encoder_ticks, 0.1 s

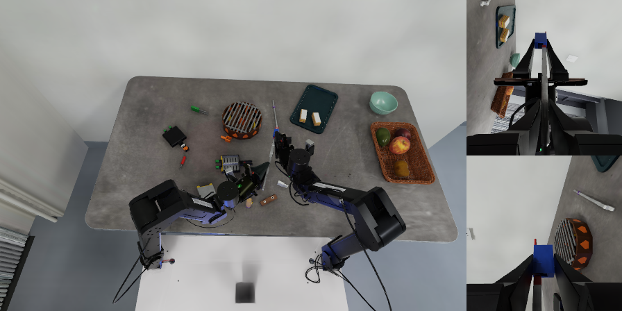R joints 28 87 35 44 12 84, 412 -125 175, 95 24 -19, -15 -19 -97, 24. L joints -59 103 36 71 -13 -103, 279 -79 192, 71 -70 5, 15 21 97, 8. Camera -126 47 979, 49 -1 -87, 1 -100 2
2370,3041,2450,2552,2186,3003,24,1377,3215,2460,2851,1903,877,8

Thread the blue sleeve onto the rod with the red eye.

2369,3039,2450,2550,2170,3003,0,1378,3219,2463,2843,1895,881,0
